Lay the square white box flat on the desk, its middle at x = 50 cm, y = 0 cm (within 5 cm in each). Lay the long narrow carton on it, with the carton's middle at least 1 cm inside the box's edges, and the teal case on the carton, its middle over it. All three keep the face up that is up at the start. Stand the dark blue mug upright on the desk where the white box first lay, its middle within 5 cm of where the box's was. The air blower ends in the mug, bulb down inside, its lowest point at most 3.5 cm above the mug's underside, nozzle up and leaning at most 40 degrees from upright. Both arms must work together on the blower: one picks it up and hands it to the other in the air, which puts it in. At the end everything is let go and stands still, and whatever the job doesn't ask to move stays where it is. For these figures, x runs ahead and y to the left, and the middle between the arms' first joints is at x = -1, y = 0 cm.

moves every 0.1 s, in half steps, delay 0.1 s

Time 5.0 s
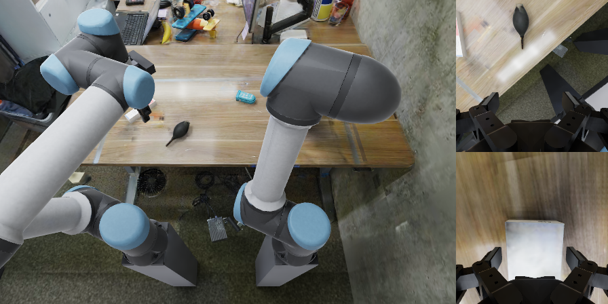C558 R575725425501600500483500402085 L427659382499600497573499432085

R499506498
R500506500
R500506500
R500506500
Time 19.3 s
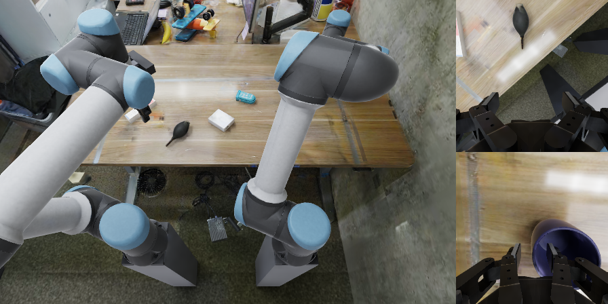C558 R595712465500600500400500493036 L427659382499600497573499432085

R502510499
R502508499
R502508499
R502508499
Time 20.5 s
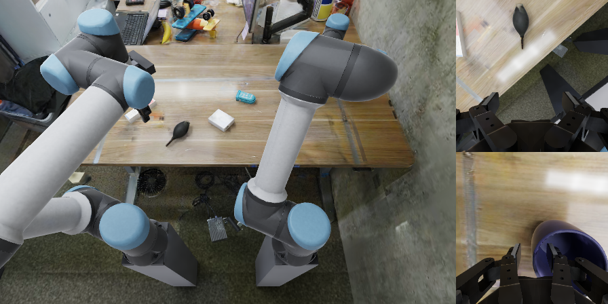C558 R595716465500600500400500493036 L427659382499600497573499432085

R502504499
hold
hold
hold
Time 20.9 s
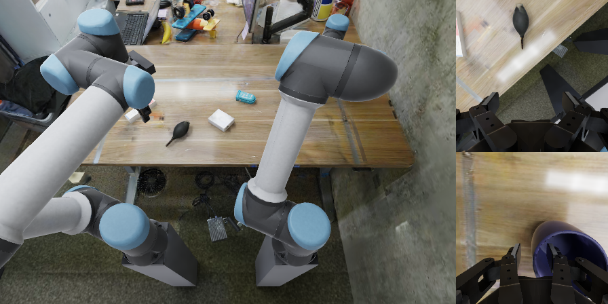C558 R595716465500600500400500493036 L427659382499600497573499432085

hold
R500498500500500500464
R500496500500500500464
R500494500500500500464
R500492500500500500479
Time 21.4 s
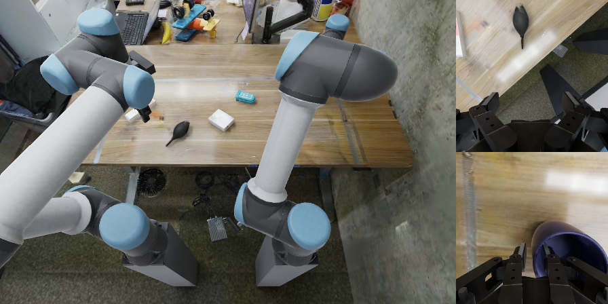C558 R595716465500600499400500493008 L427659382499600497573499432085

R500490500500500500492
R501488502502500499492
R501468497502500499492
R499448491
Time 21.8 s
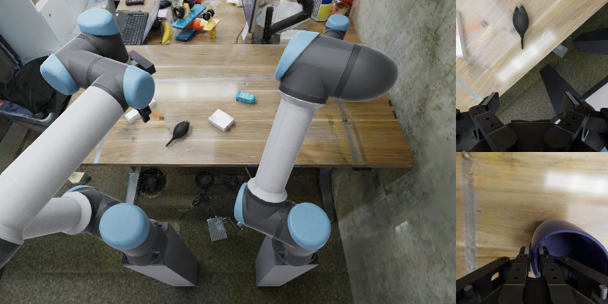C558 R595714464500600499400500493008 L427659382499600497573499432085

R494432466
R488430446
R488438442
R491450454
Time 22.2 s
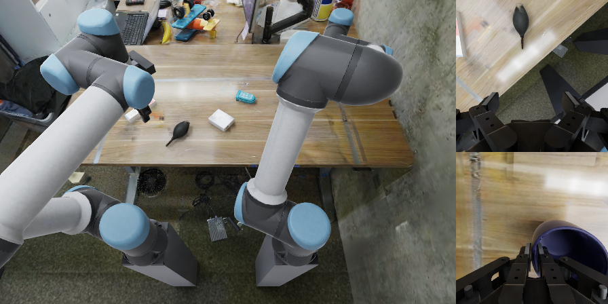C558 R593705456500600499400500493001 L427659382499600497573499432085

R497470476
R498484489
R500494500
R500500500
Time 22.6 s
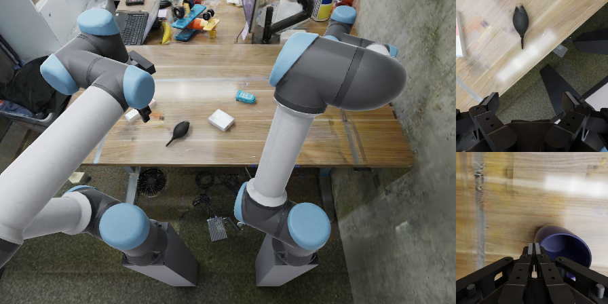C558 R593702453500600500400500493001 L427659382499600497573499432085

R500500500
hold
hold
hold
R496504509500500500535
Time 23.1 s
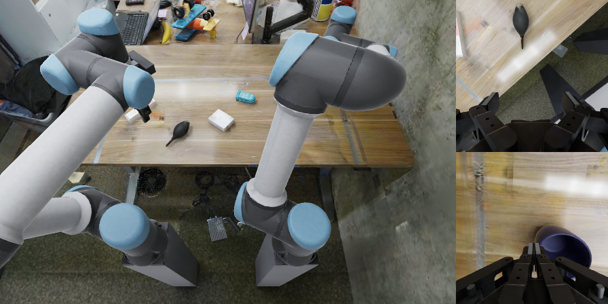C558 R593702453500600500400500493001 L427659382499600497573499432085

R491510517500500500535
R490518522500500500535
R491520520500500500524
R492514514500500500512
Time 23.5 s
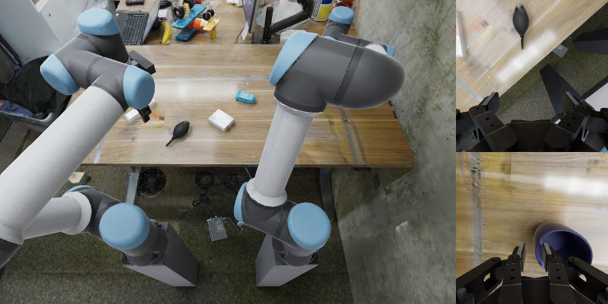C558 R592704456500600500400500493036 L427659382499600497573499432085

R495514510
R495516508
R495522508
R494514506
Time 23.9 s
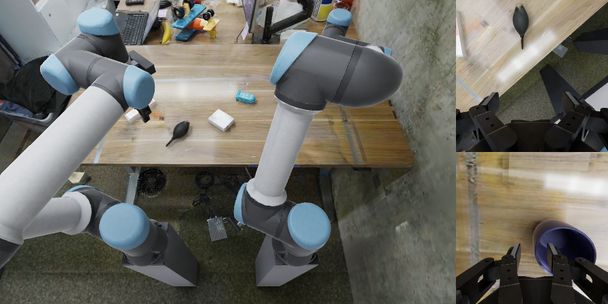C558 R591707457500600500400500493036 L427659382499600497573499432085

R495514503
R497516502
R497518502
R497518502
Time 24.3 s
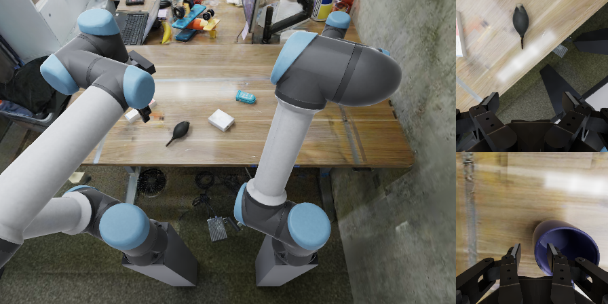C558 R591709458500600500400500493036 L427659382499600497573499432085

R496516500
R496516500
R496514500
R496514500
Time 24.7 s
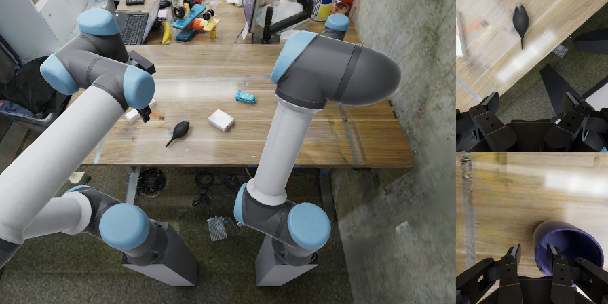C558 R591711458500600500400500493036 L427659382499600497573499432085

R496514500
R496512500
R496512500
R496512500
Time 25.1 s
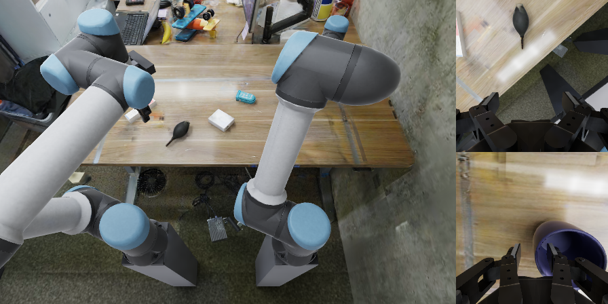C558 R591712458500600500400500493036 L427659382499600497573499432085

R496512500
R496510500
R496510500
R496510500
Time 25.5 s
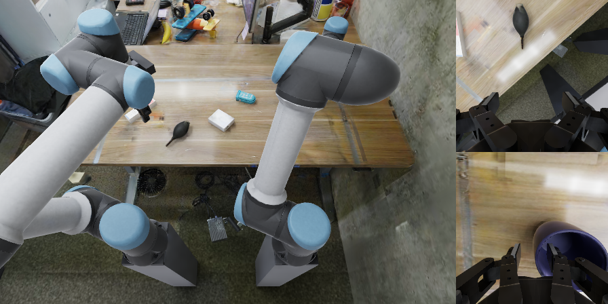C558 R591713458500600500400500493036 L427659382499600497573499432085

R496512500
R496510500
R496510500
R496510500
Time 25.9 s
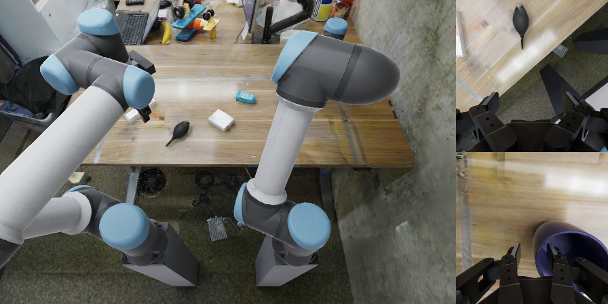C558 R591715458500600500400500493036 L427659382499600497573499432085

R496510500
R496508500
R495506499
R495506499
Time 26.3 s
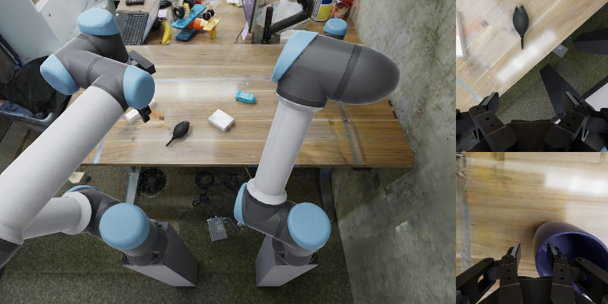C558 R591715458500600500400500493036 L427659382499600497573499432085

R496504500
R497502502
hold
hold
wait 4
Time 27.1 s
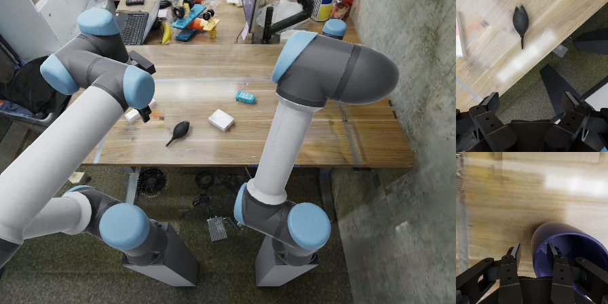C558 R591716458500600500400500493036 L427659382499600497573499432085

R500498500500500500464
R500496500500500500464
R500494500500500500464
R501492502500500500478
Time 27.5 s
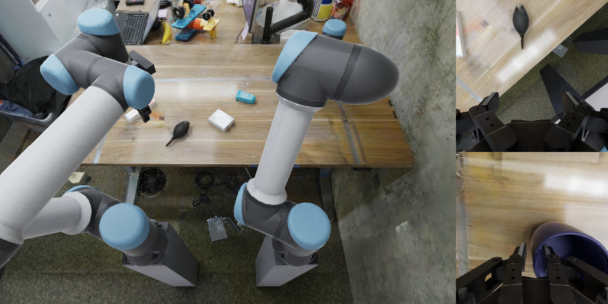C558 R591716457500600499400500493008 L427659382499600497573499432085

R501490502502500499492
R501488502502500499493
R501470495502500499493
R500452488
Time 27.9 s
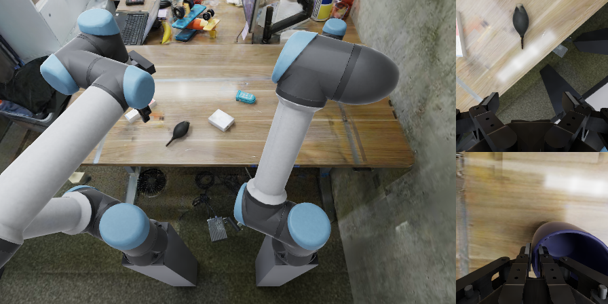C558 R591715457500600499400500493008 L427659382499600497573499432085

R497436464
R495434442
R498442438
R499452449
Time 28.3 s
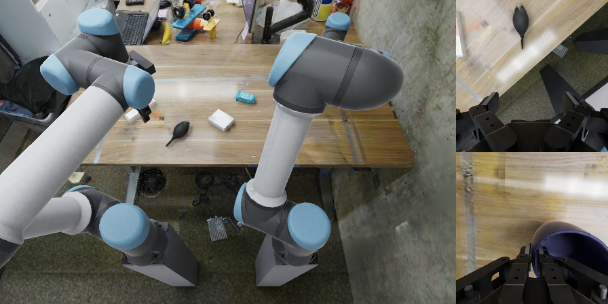C558 R589704449500600500400500493008 L427659382499600497573499432085

R502474473
R503486486
R505496497
R505496497
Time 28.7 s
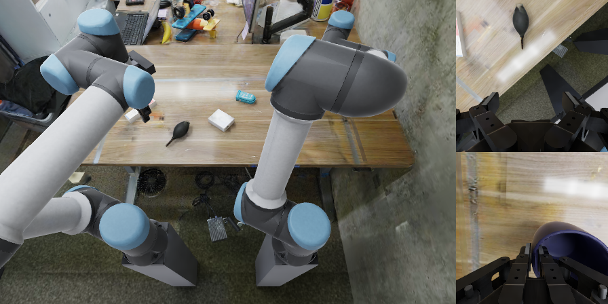C558 R589701446500600500400500493008 L427659382499600497573499432085

R505496497
R503496498
hold
hold
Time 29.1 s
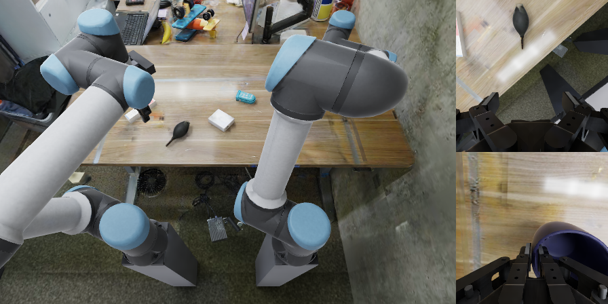C558 R590701446500600500400500493008 L427659382499600497573499432085

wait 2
R499506487
R499524452
R495546410
R491558384
R485556387
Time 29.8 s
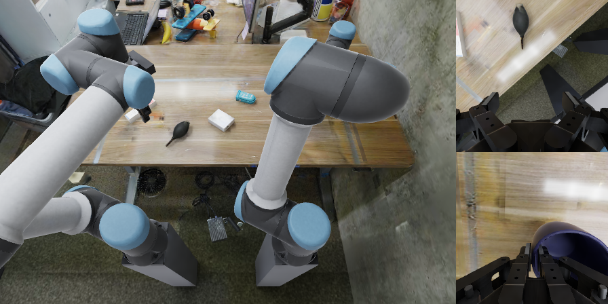C558 R589708432500600500400500493008 L427659382499600497573499432085

R488538418
R493518462
R499504491
hold
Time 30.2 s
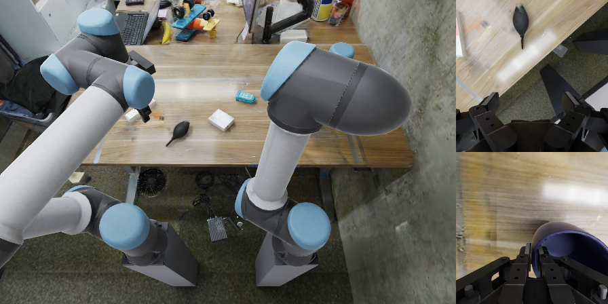C558 R587713422500600500400500493008 L427659382499600497573499432085

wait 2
R501502502
R500504500
R500506500
R500508500
R500508500
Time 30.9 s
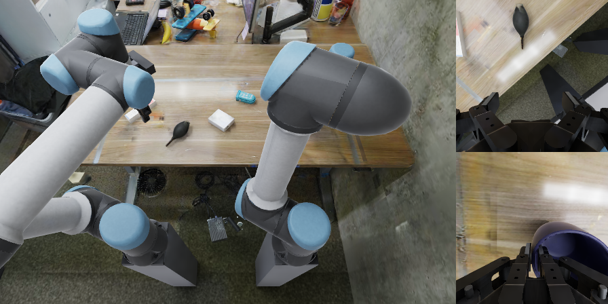C558 R587713422501600500400501493008 L427659382499600497573499432085

R500510500
R499510498
R499510498
R499510498
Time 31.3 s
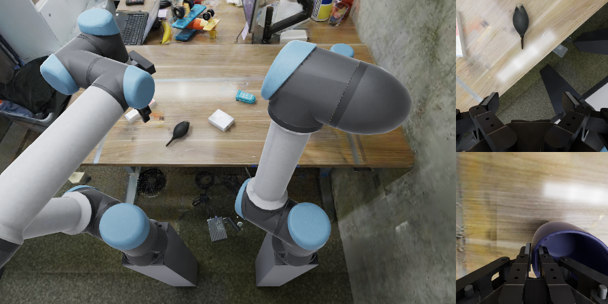C558 R587714422501600500400501493008 L427659382499600497573499432085

R500510500
R499512498
R499510498
R499508498
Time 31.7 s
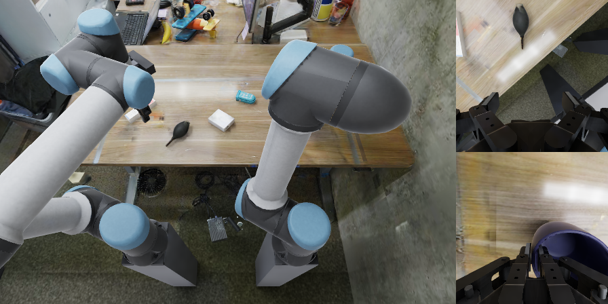C558 R587715422501600500400501493008 L427659382499600497573499432085

R500504500
R500504500
hold
hold
R500500500501500502540
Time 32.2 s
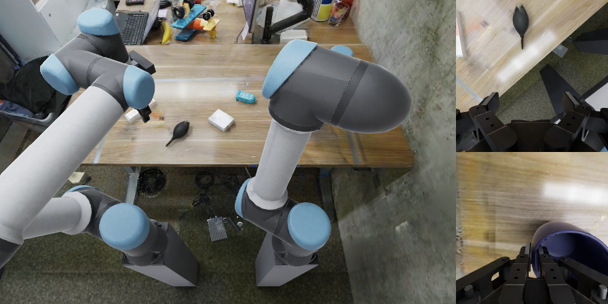C558 R587715422501600500400501493008 L427659382499600497573499432085

R500498500501500502540
R500494500500500500540
R498494501500500500530
R498464501500500500518
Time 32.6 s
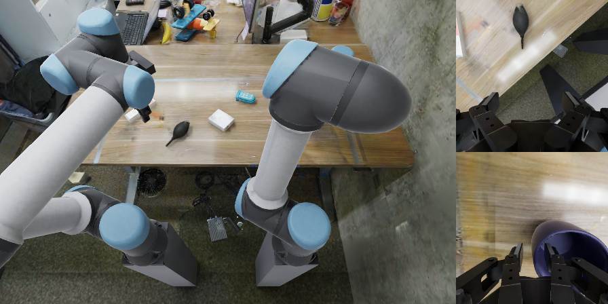C558 R587715422500600500400500493045 L427659382499600497573499432085

R498436501500498500506
R465416500500498512500
R430418500498500524500
R398422498499500533500
